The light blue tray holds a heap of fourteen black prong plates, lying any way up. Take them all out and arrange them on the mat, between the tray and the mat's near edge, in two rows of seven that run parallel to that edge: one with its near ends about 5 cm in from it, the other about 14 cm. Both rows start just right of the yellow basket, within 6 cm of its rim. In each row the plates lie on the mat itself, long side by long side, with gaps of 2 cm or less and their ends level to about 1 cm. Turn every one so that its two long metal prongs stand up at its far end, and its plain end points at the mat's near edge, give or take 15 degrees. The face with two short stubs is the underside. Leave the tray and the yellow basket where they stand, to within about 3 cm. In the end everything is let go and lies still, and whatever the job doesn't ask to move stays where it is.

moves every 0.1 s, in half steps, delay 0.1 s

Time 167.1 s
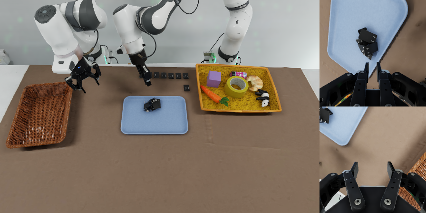C554 R431674397517599502420515442063e405577511 L492690417531589468461543582018e562595509

R504506496 L433526469503540466500
R504506496 L441530467503538466500
R502504496 L459532461502532472500
L475530460500526478500
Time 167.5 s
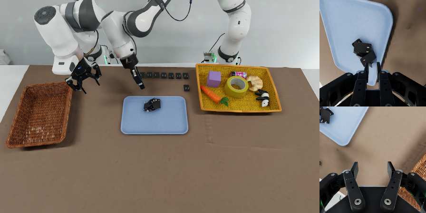C554 R432675396517598503420516442063e405577510 L484696416541583463489545589018e551606509

L483516464500516486500
L485498470498510494500
L482486476498508498500
L480482480498506500500
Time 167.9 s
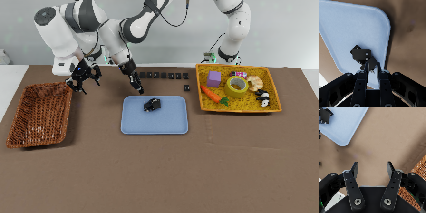C554 R432675396517598503420516442063e405577509 L484701413545581461499544590018e547611508

L480482482
L482484482
L492498478
L504516476
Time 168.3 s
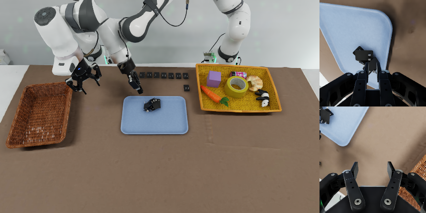C554 R432675396517598503420516442063e405577509 L483699412544581460500544590018e547611507

L512532476
L514540474
L514542476
L516540480e492510508
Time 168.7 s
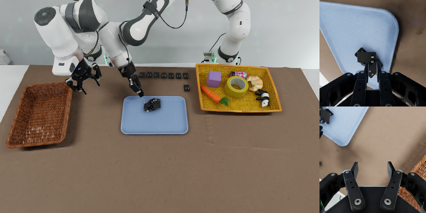C554 R432675396517598503420516442063e405577509 L484702409545580460500544590018e546612505

L514536486e496508510
L510526492
L508522494
L508520494
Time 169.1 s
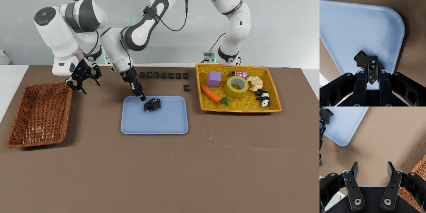C554 R432675396517598503420516442063e405577509 L486706406546579459502545589018e545614505

L508520494
L510524494
L510524494
L508520496
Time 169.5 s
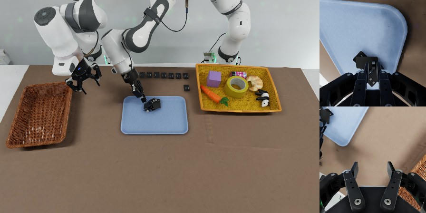C554 R432675396517598503420516442063e405577509 L487708405546579459502545589018e545614505

L504516498
L502512500
L500512500
L500512500
L500512500
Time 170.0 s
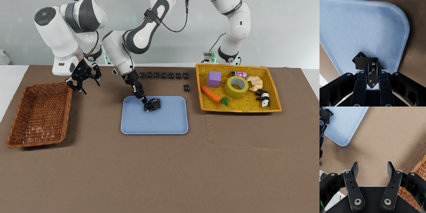C554 R432675396517598503420516442063e405577509 L488709405545579459502545589018e544614505

L502510500
L502506502
L502502504
L500498506
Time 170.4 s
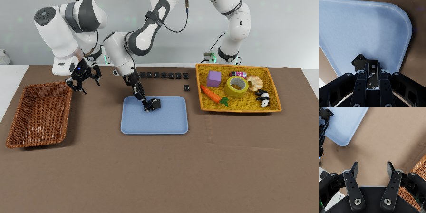C554 R432675396517598502420516442063e405577509 L488710404544580460501544590018e544614505

L498498506
hold
hold
hold
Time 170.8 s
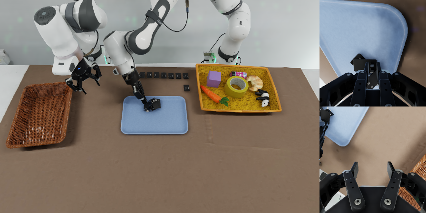C554 R432675396517598502420516442063e405577509 L488710405543580459501545589018e545614506

hold
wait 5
L500500498500500500482
L500500498500500500482
L500500498500500500483
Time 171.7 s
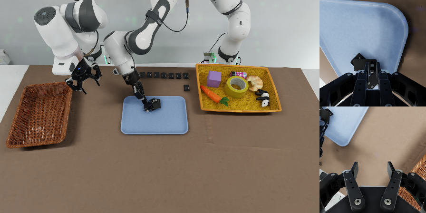C554 R432675396517598502420515442063e405577510 L488710405544580459501545589012e545614506

L500500498500500500495
L500500498500500500495
L500500500500500500495
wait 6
L494478504
L490458510
L484434516
L482414522
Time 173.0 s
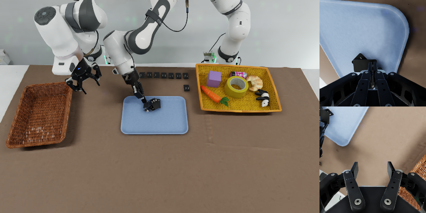C554 R432675396517598502420515442063e405577510 L487709405543580459501545589005e545614506

L486416524500492508495
L492426522498482516495
L504442522498472526495
L512454524497464532495
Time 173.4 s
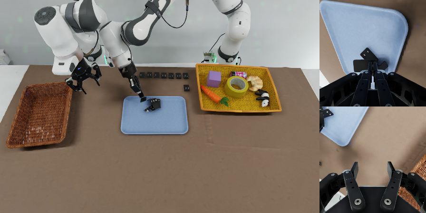C554 R432675396517598502420515442063e405577510 L484699406541581459496547588005e546612507

L522466528499458536495
L529474533499456538495
L535482535501456538495
L537486537501456538495
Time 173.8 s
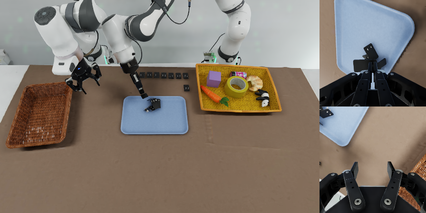C554 R432675396517598502420515442063e405577510 L485694407536586463474547584005e549608507

L539492539503456538495
L539496539505456538495
L539498539507456538495e562444513
L539502539507454538495e562446511
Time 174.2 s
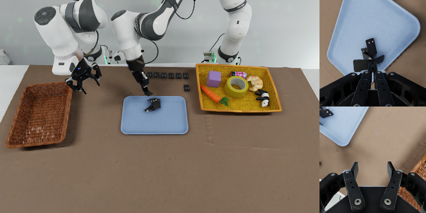C554 R432675396517598502420515442063e405577510 L489692409527591469446541573005e556600509

L539502539509454536495
L537506539509454534495
L537508539511454534495
L537510539513452534495
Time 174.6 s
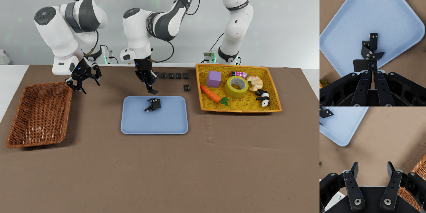C554 R432675396517598502420515442063e405577510 L494691410519595474426531560005e561596511

L537512541515452532495
L535514543517452532495
L533514543519454530495
L531516545519454530495
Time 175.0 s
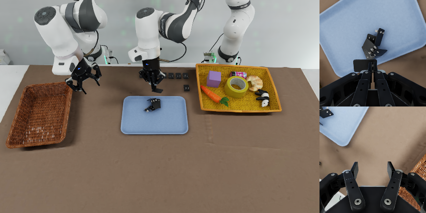C554 R432675396517598502420515442063e405577510 L499691412509598480410517541005e568591511

L531516545521454530495
L531518545524452528495
L529520547526452528495e564468481
L529522545526454526495e560472483
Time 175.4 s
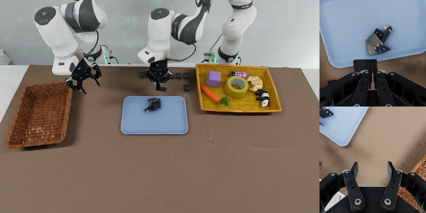C554 R432675396517598502420515442063e405577510 L504690413498599488401500515005e576586510

L527524544526454524495
L527526544526454522495
L527526544528454522495
L527528542530454521495
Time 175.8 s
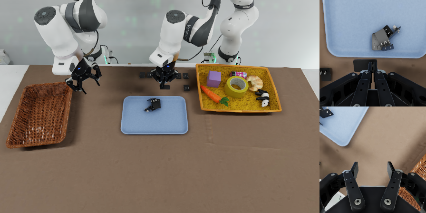C554 R432675396517598502420515442063e405577510 L508690415488599495401487490005e581584510

L527528540532452519495
L527530540532454517495
L519528540528468512495
L519528542526474508495
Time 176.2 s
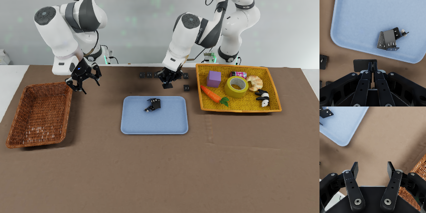C554 R432675396517598502420515442063e405577510 L512690416478598501408479466005e584583511

L515526542526474508495
L517526542528472508495
L515526540524480504495
L517526540524480504495
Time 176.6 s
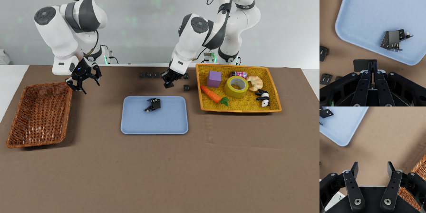C554 R432675396517598502420515442063e405577510 L514690417472596505415478453005e586582511

L517524540524478504495
L515524540522482502495
L513524538518488500495
L509524536514494498495
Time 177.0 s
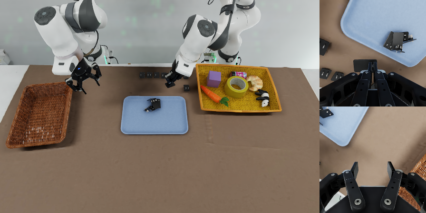C554 R432675396517598502420515442063e405577510 L516690418468594508420478444005e587582511

L505524536512496498495
L505524536512498498495
L505524534510498498495
L506522528508498498495
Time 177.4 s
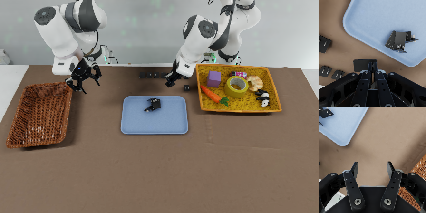C554 R432675396517598502420516442063e405577510 L517691420468594510421480442005e587582511

L504514518
L502506508
hold
hold
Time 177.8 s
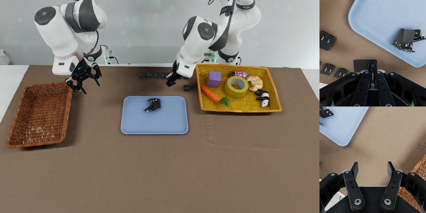C554 R432675396517598502420516442063e405577510 L517694423469594513422482441005e587582511

hold
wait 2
R508504500504508500460 L500500500500498500495
R516506502508518498460 L502500502502494498495
R530510501514530498460 L504502502502492496495
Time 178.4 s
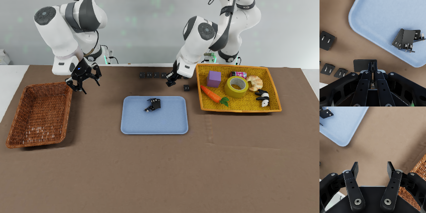C554 R432675396517598502419516444055e405577510 L517693423469594513422482440005e587582511

R540514501518538496467 L506502504500490494495
R548518499524544496482 L510502504500488494495
R552518495526546496492 L514502504498484492495
R554516491528546496500 L518504506498482490495
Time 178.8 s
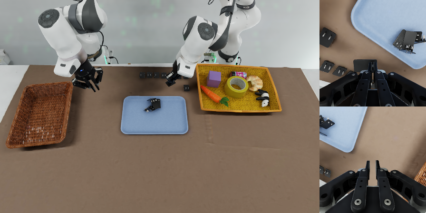C554 R436676397519598504411519459015e406577509 L517694423469594513425484436005e587582511

R556512487530546497500 L522504506496480488495
R556510485530548497500 L526502506496480486495
R554510485530548499500 L530502507494480484495
R554510485530548499500 L530500505494478484495
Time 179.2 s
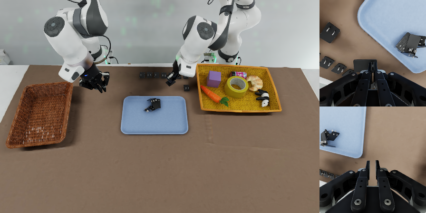C554 R444679398523597511404524488014e407577502 L518694425470595513431488429005e586582513

R554510487532546499500 L530502505492478484495
R554510487532546501500 L532502505492478486495
R554510485532546501500 L532502505492478486495
R556512485532546503500 L532502507494478486495
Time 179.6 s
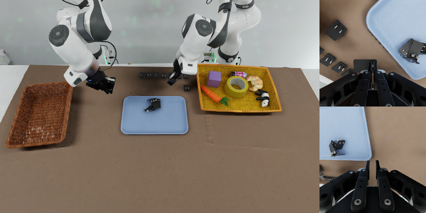C554 R450681397526595517404524516014e408578496 L520694425473596510439491422005e584584518

R556512487532546503500 L532502507494478486495
R556512487534544503500 L532502505494478486495
R556512489534544503500 L532502505492476486495
R556512489534544505500 L532502505492476486495
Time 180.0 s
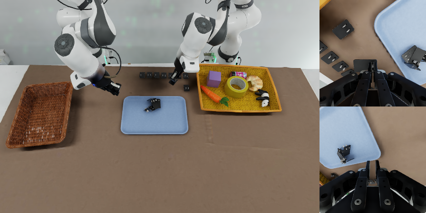C554 R457683397529593523411518542014e409578490 L522695427476597508447494415005e582585522

R558512489534544505500 L532502507492476486495
R558512489534544505500 L532502507492478486495
R558514491536542507500 L532502505492478486495
R556514491536542507500 L532504505492478486495
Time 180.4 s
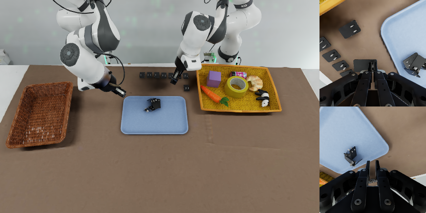C554 R464685397532590529424507564014e410580484 L524695428479598505457496410005e580587527

R556516491536542507500 L532506505492478486495
R556516491536542509500 L532506505492476486495
R554518493536540509500 L532508505492476486495
R554518495536540509500 L532508505490478486495
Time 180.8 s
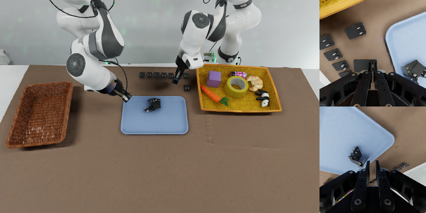C554 R471687397535587535440492580014e411582478 L526695429482598503467497406005e579589531

R554520497538540511500 L530510505490478486495
R552522499538540511500 L530512507490478486495
R552522501538540511500 L530514505490476486495
R548526503538538513500 L530514505490476486495
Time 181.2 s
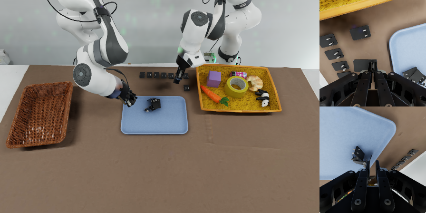C554 R478691398538583540460475588014e412584472 L528696430486599500477497403005e577591535

R544526505538538513500 L530514503490478486495
R538528509532530511500 L528516502490478488495
R534530511526522506500 L526516500490478488495
R526520504518512502500 L526518500490478488495
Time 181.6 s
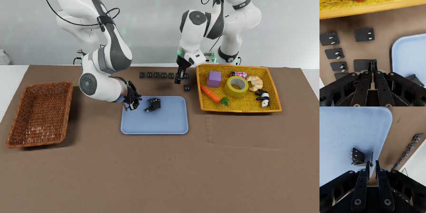C554 R483695401540579545479459589014e413586468 L529698431489599498488497401005e576593538

R518510498512508500500 L524518498490480488495
R514502492508504498500 L522520494490484488495
R512498490506502498500 L522522492490488488495
R512498490 L522522490490488490495
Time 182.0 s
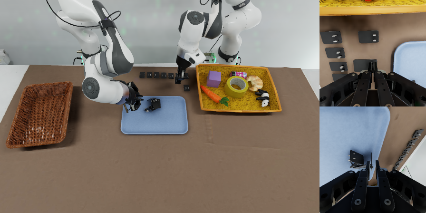C554 R484697402541578547483455588014e414587466 L530700432491600497497496400005e574595540

R510498490 L522524486490490490495
R516510500 L522520482490492490495
R518520508 L522514480490494492495
R520530516 L520510480490496492495
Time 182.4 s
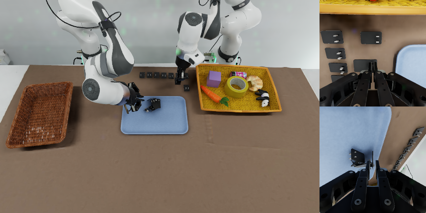C554 R485698401542577548484454587014e414588465 L530702433493600496501496400005e574596541

R520534518 L520508482490496492495
R522536518 L518508482490498492495
R520538520 L518508482490498492495
R518538522 L518518484492498494495
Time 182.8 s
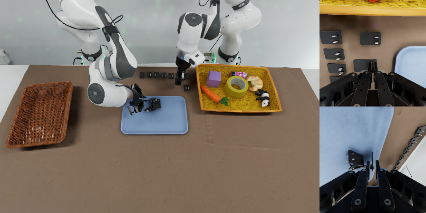C554 R488701403542576550483452586014e415589463 L530702432493600496501496400005e573597541

R512534522 L514524490494498494495
R510530518 L508528494
R504522514 L504518496
R502518512 L500514498
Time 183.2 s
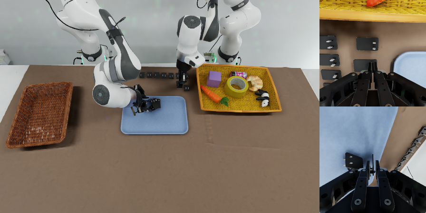C554 R491705406541576551483452586014e416590462 L533706431497600492503492400005e570600542

R502518510 L498512498
R504520512 L496516500
R504522512 L496518500
R506524514 L496520500
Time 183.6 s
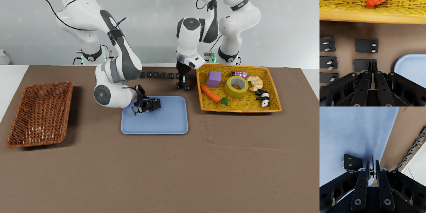C554 R491707407541576551483452586014e417590461 L533708430497600492504492400005e569600542

R504520512 L496514500
R500516508 L494508502
R498512506 L492502502502506504495
R498508504 L492500502502506504495
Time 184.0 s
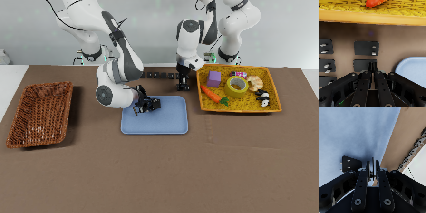C554 R492708408541576551484451586014e417591461 L534710430498600491504491400005e568601542

R498508504 L492500502502506504495
R498508504 L492500504502506504495
R496506506 L492500504502504504495
R496504506 L494500504
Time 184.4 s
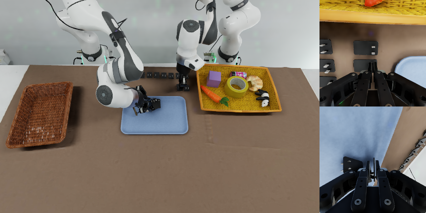C554 R492709408541576550484452586014e417591461 L533710430497600491503491400005e568601542

R496500504 L494500506
R496496502 L494500506
R496492502 L494500506
R498492502 L496500506
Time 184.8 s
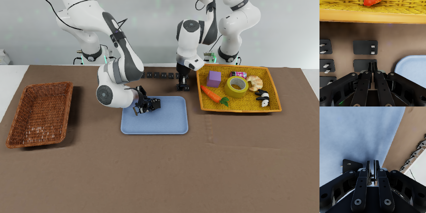C554 R492711408542576549483453587014e417590461 L533710430497600491502491400005e568600541

R496492502 L496500504
R498496502 L498500504
hold
hold
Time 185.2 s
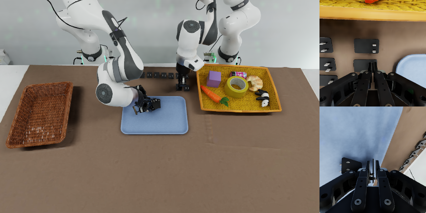C554 R492710409542577549483454587014e417590462 L532711430496600492502492400005e569599540

hold
hold
hold
hold
R500500498500500500485 L502498498500500498540
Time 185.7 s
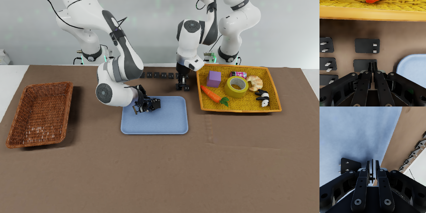C554 R492709409542577549483454587014e417590462 L532711431495600492502492400005e569599540

R500500498500500500485 L502498498500500498540
R500500498500500500486 L502498498500500498540
L502498498500500498540
L502498498500500498540
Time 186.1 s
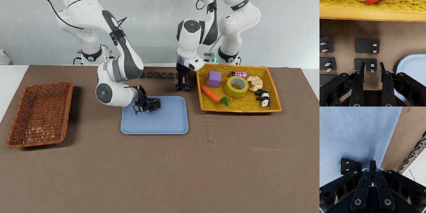C554 R492709409542577549483454587002e417590462 L532711431495600492503492400036e569599540

L502498498500500498534
L502500498500500498522
L502500498500502498509
hold
